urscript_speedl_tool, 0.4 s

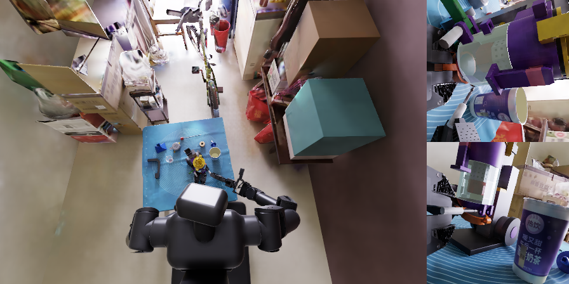R -18 1264 229, -89 9 44, 19 96 20, 10. L -101 1272 242, 4 35 94, 98 16 -10, 10. Camera 1341, -1 94 35, 100 1 0

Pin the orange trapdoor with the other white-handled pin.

speedl(in_tool([0.000, 0.000, 0.000, 0.00, 0.00, 0.00]), a=5) # right
rq_move(255) # right
speedl(in_tool([-0.006, -0.013, -0.012, 0.00, 0.00, 0.01]), a=5) # left
rq_move(255) # left
